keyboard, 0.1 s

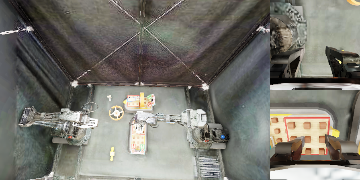R 24 1103 258, 1 100 -1, 5 1 100, 45. L -308 1028 226, 1 100 0, 100 -1 -3, 46. Camera 1228, 0 90 44, 100 0 0

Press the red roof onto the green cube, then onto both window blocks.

R> d5 f17 l2 x45
